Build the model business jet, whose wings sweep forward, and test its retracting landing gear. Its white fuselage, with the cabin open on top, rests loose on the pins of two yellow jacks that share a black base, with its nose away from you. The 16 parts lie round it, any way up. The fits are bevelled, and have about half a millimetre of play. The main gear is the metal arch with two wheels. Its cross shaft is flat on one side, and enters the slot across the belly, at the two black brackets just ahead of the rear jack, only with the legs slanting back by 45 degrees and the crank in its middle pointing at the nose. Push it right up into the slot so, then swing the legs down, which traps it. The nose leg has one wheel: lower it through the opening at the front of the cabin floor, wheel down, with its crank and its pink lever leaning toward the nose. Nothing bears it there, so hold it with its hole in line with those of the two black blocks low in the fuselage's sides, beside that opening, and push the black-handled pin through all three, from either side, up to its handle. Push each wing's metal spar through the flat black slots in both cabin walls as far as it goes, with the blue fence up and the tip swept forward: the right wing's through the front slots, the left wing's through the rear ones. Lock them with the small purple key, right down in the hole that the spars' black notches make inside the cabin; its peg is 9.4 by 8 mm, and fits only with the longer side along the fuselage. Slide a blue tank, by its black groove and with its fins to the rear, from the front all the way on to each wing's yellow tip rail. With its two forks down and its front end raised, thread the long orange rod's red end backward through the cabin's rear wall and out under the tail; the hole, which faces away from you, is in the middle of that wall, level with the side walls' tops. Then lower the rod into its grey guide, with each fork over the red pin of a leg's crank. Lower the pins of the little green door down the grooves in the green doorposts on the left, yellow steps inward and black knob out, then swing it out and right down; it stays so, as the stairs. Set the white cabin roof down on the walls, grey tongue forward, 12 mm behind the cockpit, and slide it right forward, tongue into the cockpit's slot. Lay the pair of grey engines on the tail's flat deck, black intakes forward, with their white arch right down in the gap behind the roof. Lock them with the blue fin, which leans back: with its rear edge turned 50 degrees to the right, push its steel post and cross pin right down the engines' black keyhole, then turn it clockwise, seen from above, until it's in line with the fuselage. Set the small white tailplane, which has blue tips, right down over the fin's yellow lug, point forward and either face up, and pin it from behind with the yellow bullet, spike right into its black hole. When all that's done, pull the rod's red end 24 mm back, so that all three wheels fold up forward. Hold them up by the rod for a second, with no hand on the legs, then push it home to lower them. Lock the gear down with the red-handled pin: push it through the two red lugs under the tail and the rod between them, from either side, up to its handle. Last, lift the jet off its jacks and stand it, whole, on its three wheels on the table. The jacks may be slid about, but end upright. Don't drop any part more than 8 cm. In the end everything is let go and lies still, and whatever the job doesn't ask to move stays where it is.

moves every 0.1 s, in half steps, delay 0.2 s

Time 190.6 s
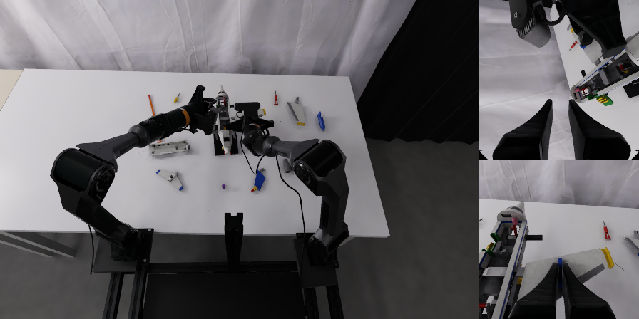C560 R511699408493551586600500508005 L482674402556541572477591466019

hold
hold
R496500499
R489500498
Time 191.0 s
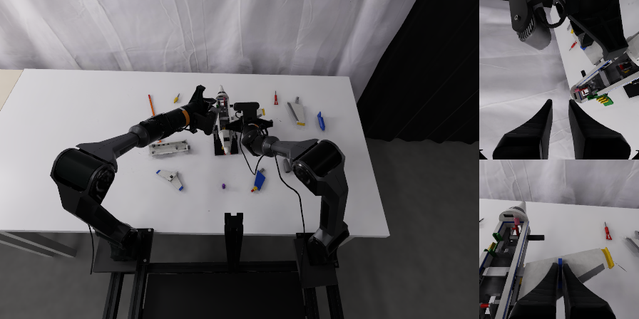C560 R510699408493551586600500508005 L482674402556541572477591466019

R485500499500498498495
R484500500
R490500500
R494502501
